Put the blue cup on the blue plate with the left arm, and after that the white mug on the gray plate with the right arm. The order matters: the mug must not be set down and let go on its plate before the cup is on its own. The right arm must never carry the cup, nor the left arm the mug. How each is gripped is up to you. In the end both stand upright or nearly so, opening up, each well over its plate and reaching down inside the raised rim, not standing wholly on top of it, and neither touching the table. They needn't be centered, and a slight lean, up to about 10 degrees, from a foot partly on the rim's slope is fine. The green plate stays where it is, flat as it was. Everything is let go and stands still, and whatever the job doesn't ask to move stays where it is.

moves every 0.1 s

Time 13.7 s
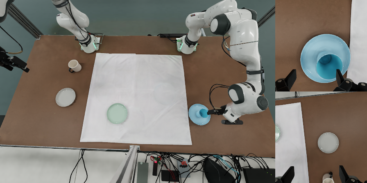C571 R342634327498599489401499513089e361597447 L641732283487599500401487502083e632625395

L500500507501500500505
L500500507
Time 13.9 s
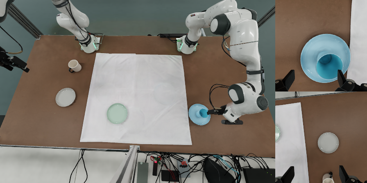C571 R342634327498599489401499513089e361597447 L641733283487599500401487502088e632625395

L500500507
L500499506
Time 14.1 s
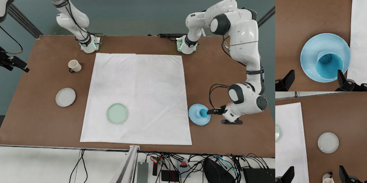C571 R342634327498599489401499513089e361597447 L641733283487599501401487502088e632625395

L500498505
L500497503
